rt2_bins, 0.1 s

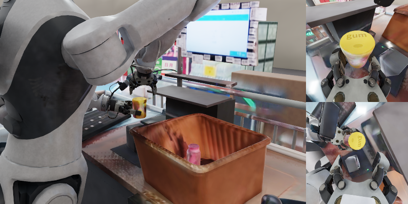R 399 71 221, 32 50 -81, 85 -53 0, 94. L 425 114 125, 68 -71 -20, -72 -69 1, 67. Camera -317 -750 483, 66 70 -27, 72 -69 -1

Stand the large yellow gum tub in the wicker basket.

0 128 128 128 128 128 128 54 127 127 127 128 128 128 199
